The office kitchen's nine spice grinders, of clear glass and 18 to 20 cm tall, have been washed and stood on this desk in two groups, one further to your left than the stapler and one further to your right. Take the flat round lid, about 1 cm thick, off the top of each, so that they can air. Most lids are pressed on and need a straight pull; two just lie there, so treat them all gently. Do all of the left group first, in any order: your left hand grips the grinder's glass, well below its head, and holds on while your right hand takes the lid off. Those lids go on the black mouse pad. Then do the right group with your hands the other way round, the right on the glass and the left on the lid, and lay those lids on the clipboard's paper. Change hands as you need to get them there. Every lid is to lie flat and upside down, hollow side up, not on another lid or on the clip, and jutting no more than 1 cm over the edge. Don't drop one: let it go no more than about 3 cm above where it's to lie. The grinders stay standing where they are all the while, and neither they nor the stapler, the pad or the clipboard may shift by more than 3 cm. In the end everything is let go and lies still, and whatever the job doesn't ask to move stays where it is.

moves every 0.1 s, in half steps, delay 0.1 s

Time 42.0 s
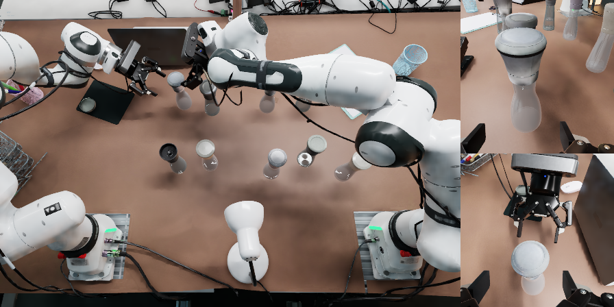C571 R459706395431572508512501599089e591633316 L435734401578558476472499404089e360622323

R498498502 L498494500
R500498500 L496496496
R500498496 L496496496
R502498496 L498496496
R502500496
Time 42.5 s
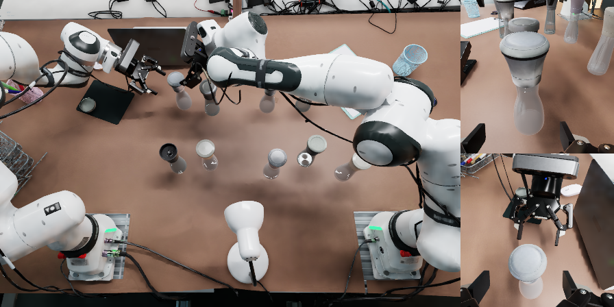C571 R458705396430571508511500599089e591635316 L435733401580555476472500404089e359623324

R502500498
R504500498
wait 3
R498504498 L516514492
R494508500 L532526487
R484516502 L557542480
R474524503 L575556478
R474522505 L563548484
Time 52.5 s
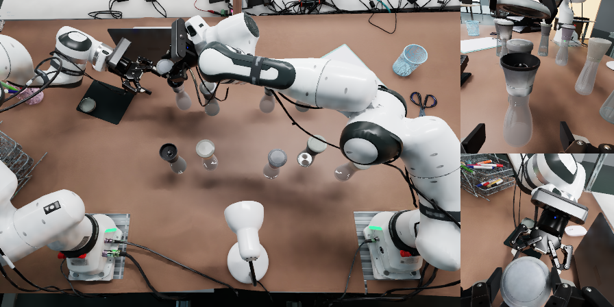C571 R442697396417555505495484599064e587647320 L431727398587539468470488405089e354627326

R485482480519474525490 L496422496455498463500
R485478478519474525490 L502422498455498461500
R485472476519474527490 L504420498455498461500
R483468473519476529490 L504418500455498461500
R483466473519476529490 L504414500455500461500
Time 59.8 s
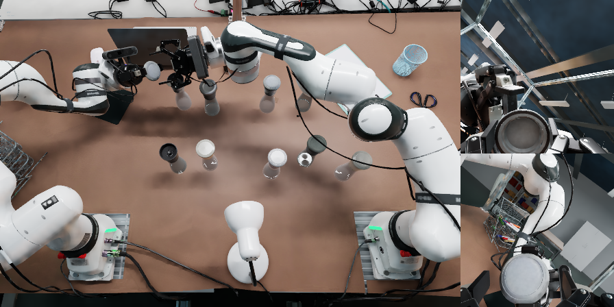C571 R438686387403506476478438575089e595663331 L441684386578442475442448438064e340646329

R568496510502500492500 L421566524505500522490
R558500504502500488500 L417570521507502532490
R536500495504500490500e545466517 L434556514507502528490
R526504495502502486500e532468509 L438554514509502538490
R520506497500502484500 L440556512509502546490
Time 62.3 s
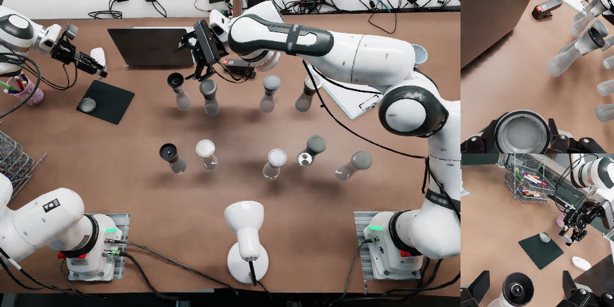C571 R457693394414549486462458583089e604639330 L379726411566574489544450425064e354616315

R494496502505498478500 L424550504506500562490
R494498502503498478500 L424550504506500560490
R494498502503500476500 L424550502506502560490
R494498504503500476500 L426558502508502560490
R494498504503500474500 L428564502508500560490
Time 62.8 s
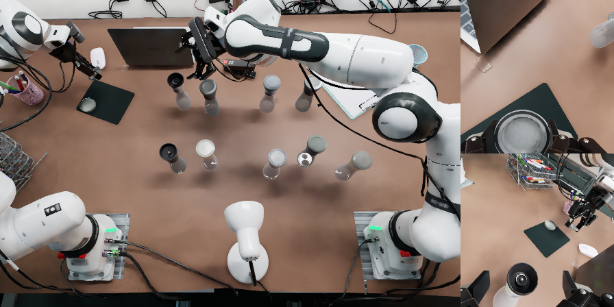C571 R458694395420558487460463584089e601638327 L367733414539592495559470425064e360612315

R494498504503500476500 L438576500506500556490
R494496504505500476500 L448580498504502550490
R492496502505498482500 L462568497503504538490
R490496500504498484500 L472566497503504530490
R488498500504498488500 L476566501501504522490
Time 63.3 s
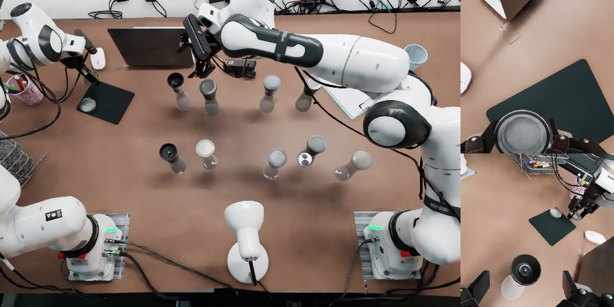C571 R460695396427567488458469585089e597639325 L359743415511599499567492426064e366612316

R488500500504498488500 L480566501501504520490
R488502500504498490500 L482564503499506518490
R486502500504498490500 L486552504500506514490
R486502500504496492500 L488546504500506512490
R484502500504496492500 L488542504500506510490
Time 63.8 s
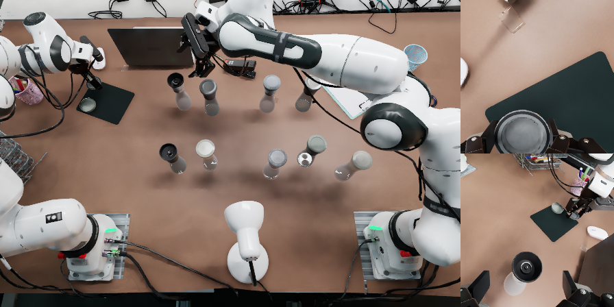C571 R460695396430571488457472586089e596640324 L357751414504600501568498427064e367614319

R482496503506498494500 L488542504498506508490
R486486514 L490542502498508508490
R491476518 L490544504498508508490
R499470520502502502500 L490542506500508508490
R506474516 L490536506500508508490
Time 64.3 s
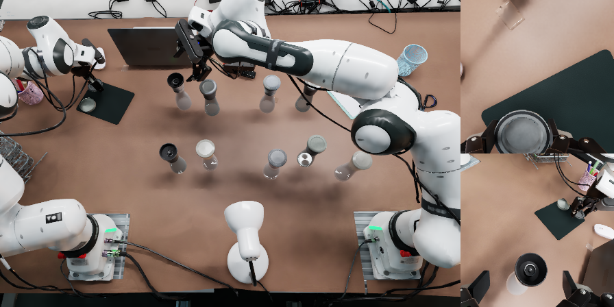C571 R458697394433574488454472584089e592644324 L357754414504600500568498427064e367616320

R506484510 L490532506500508508490
R502496502 L490526506498508508490
R500504496 L490524506498508508490
R500506496 L490524506498508508490
R500504496 L490524506498508508490
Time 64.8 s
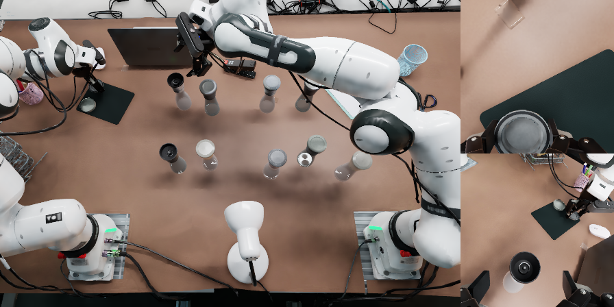C571 R458694396433573489455472585089e592644324 L357755414503600501568498427064e367617321

R500500496 L492522506500506506490
R500498496 L496516508
R500498496 L498510508
R500498496 L498502506
L498496502
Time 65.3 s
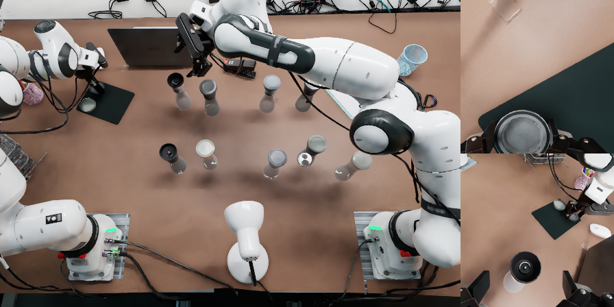C571 R458695396433573489455472585089e592644324 L356759415500600500565500424064e368618323

L498494500
L498496496
L500496496
L500496496
L500496496
L500496496
L500496496
L500496496
L504500498
L508504498
L510506500
L512508502
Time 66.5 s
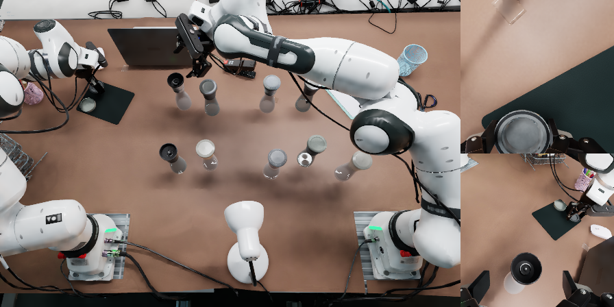C571 R458695396433573488455472585089e592644324 L356759415500600500566500425064e368619323

L512508502498500500514
L510508502498500500512
L508508500498500500512
L506508500498500500508
L504508500
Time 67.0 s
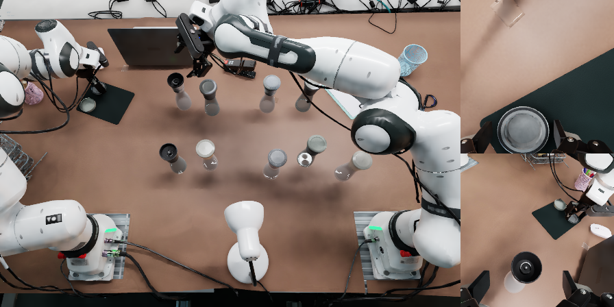C571 R459695396433573489455472585089e593644324 L357759416500600500566500425076e368619323

L504508500
L502508502
L500506502
L500504504
L498502504
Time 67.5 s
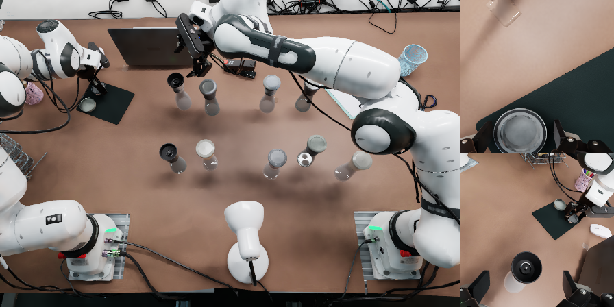C571 R458695396433573489455472585089e593644324 L357759415500600500566500425076e368619324

L498500504
L500476502
L500452500
R506502500498498500500 L508424494504498500500
R510504500496498500500 L516402484508496498500
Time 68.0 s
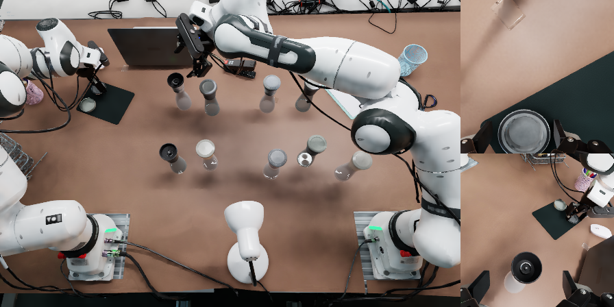C571 R458695396433573489455472585089e593644324 L357758417500600500566500425076e368619323

R510504500 L521410479508496498500
R516508496494496498500 L539414457510494496500
R520508495494494498500 L556422442512492496500
R522510491492494498500 L570424432516490496500
R526510491492492500500 L580430426520488497513
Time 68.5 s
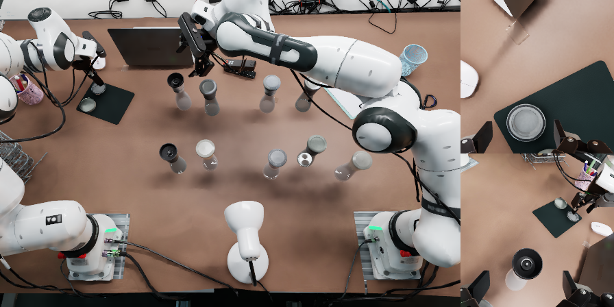C571 R460696397433574488455474585089e594644325 L360745417499600505568505427076e371611316

R528508489492492500500 L584434423520488497513
R528508489492490500500 L587438419520488497513
R524502487494490500500 L564450430516490496500
R522502487494490502500 L564454430516490498500
R520502485492490502500 L566456432518490499500
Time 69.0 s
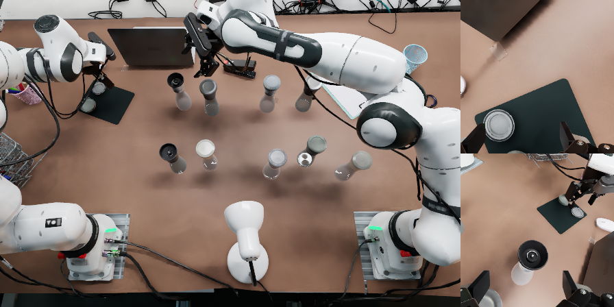C571 R464698397434574485454477586089e596643326 L375736409498599515573512432089e377602304

R522504485492490502500 L574456430520488501500
R520500487492490502500 L560462438516492500500
R520500487492490504500 L562462436516492500500
R520500487492490504500 L564462436518492501500
R520500487492490504500 L570462434520492499500
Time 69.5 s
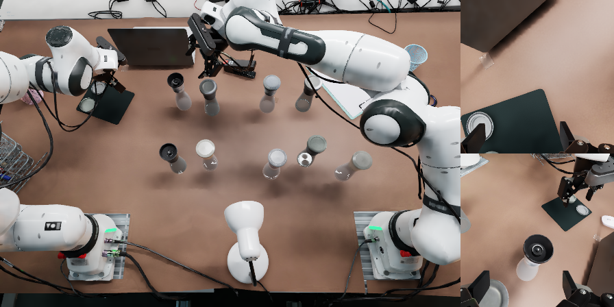C571 R468699397436575482452480585089e598642327 L388731403497597524577518439089e381597295

R522500487490490504500 L580464430520492497500
R522500487490490504500 L584464429520490497500
R518498487490492506500 L570468436518492497500
R516498486490492506500 L570470440518492497500
R518500487490490504500 L572472442518492495500
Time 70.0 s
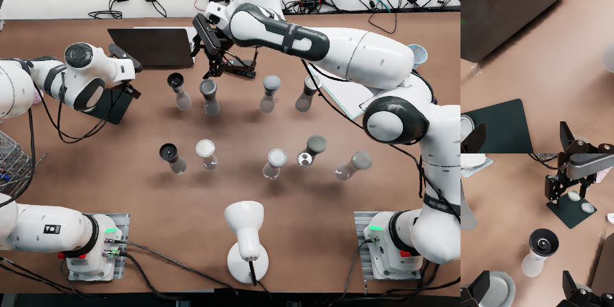C571 R472701397437574478451483585089e600642328 L404728395495594535581524446089e384594287

R514498486492490504500 L558476450514494494500
R514498488492490506500 L564476448514494492500
R514498488492492506500 L570476448516494492500
R512496488492492506500 L553480454512496492500
R514498488490492506500 L562480450512496492500
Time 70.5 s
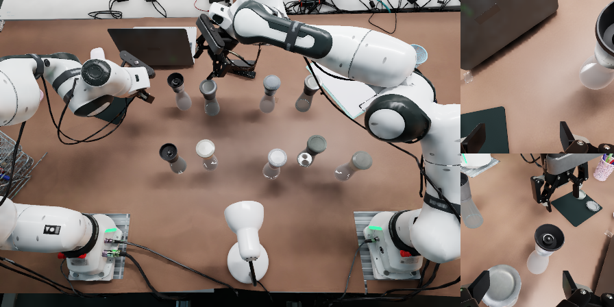C571 R474702397438575475449486585089e601642329 L416726391496591542584526452089e385593284

R516498488490490506500 L568482450514496490500
R518500491490490506500 L578482446516496488500
R518500493490490506500 L586484447516496486500
R516500492488490508500 L584484451516498484500
R514502492488492508500 L583482457517500482500
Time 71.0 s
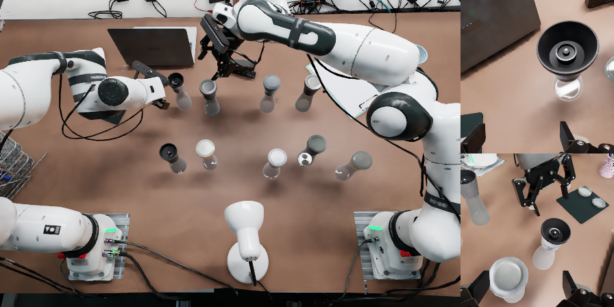C571 R478704397440575472447489584089e602642330 L430726385499587549587525458089e387593283

R512502494488492508500 L581484460517500482500
R512504494490492510500 L583488461515502480500
R510504494490490510500 L585494461515502480500
R510506494488490510500 L587500459513504480500
R510506492488490510500 L587508461513504478500
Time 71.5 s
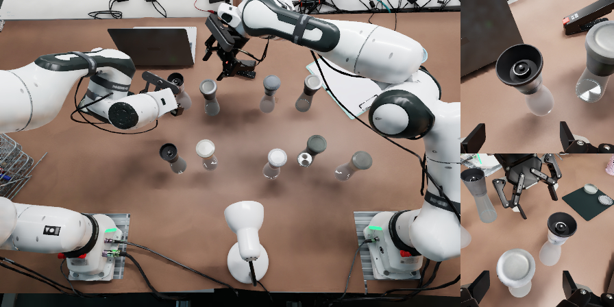C571 R483705396442575468445493583089e604642331 L445723380508580560590519461089e389593283

R508506494488492510500 L589516461511504478500
R508506496488492510500 L593524461511506476500
R508508496488492512500 L593528463509506476500
R502504496490492512500 L571528468505506482500
R498504496490492512500 L561530472502506484500
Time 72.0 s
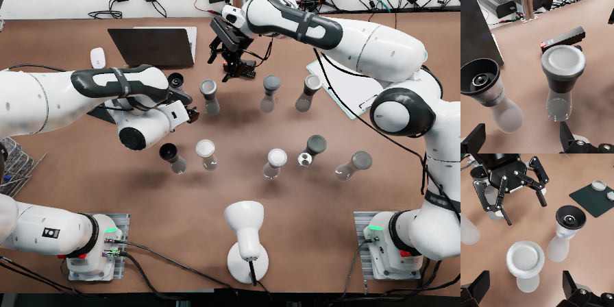C571 R487707396443574463443497582089e605643332 L461723376521570568592510462089e392594285

R494504494490492512500 L549532477502504486500
R492502494490492512500 L545532479502504488500
R490500498490494512500 L539532477500504490500
R488500500492494512500 L533532479500504494500
R486500500492494512500 L525530483498504496500
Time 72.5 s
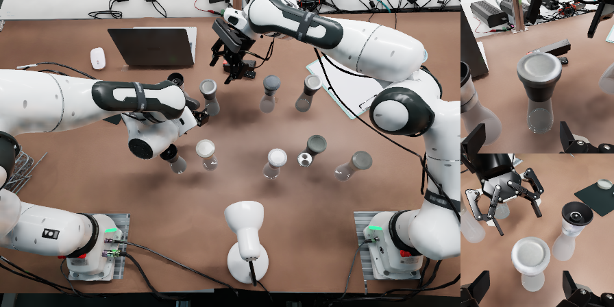C571 R488709395445573460442500581089e606644333 L470726376528564572592503462089e395596290

R484500500492494512500 L518530485498504496500
R484500498492494512500 L516530486
R482500499494496512500 L514530484498502498500
R482500497494496512500 L514530484
R482498497494496512500 L513526480498504500500
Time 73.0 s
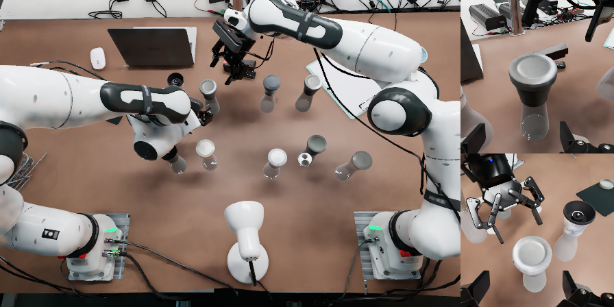C571 R489710394445572459441501581089e605645334 L473728378529561574593501462089e396598294

R482496499494496512500 L509522476
R482496499496496512500 L505518474496504500500
R484496500496496512500 L503516474496504500500
R484496502496496512500 L503514474496504502500
R486496504496496510500 L501514472496504502500
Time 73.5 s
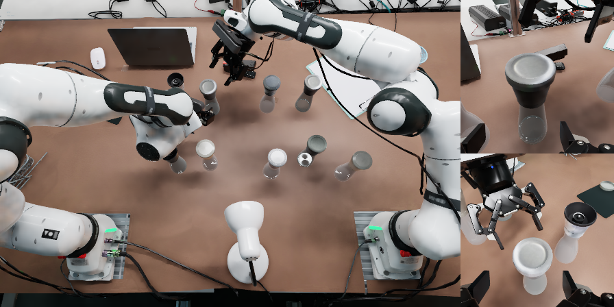C571 R488710394444571457441501580089e605646334 L474729379530560574593500462089e397599296

R488494508498498508500 L499514476496504502500
R490492510 L495512480
R494490508 L490508488
R498490504 L490504494
R500494500 L494500498
